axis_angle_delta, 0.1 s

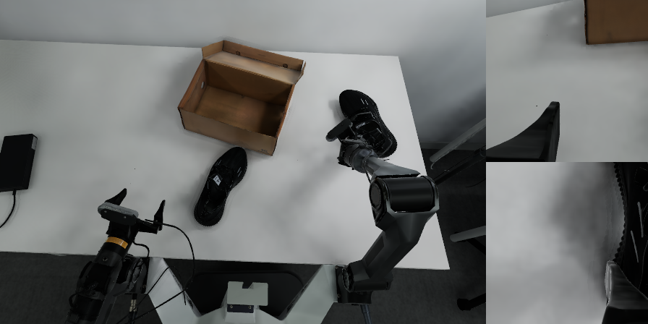R 416 -372 45, 53 -46 -71, 37 -63 68, 17. L 170 272 121, 91 -15 -38, -21 -97 -13, 100. Camera -48 8 882, 41 0 -91, 4 -100 2

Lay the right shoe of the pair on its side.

right position: 0.3 -0.2 1.0; rotation: -0.32 -0.95 -0.01 1.6; gripper: 1.9
